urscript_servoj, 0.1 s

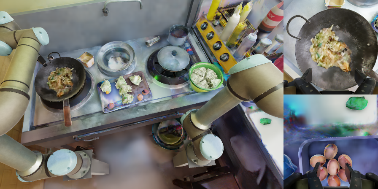R joints 18 -74 94 -111 -90 -73, 314 -886 191, 0 0 -100, -4 100 0, 53. L joints 94 -76 82 -96 -90 -135, 577 549 291, 0 -1 -100, -64 -77 0, 87. Camera -105 -26 1051, 47 -3 -88, -9 -100 -2
servoj([0.3216, -1.2848, 1.6328, -1.9327, -1.5723, -1.2764]) # right
rq_move(100) # right
servoj([1.6480, -1.3342, 1.4290, -1.6744, -1.5729, -2.3618]) # left
rq_move(2) # left

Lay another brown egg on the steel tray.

servoj([0.3193, -1.2823, 1.6374, -1.9387, -1.5720, -1.2786]) # right
rq_move(101) # right
rq_move(0) # left
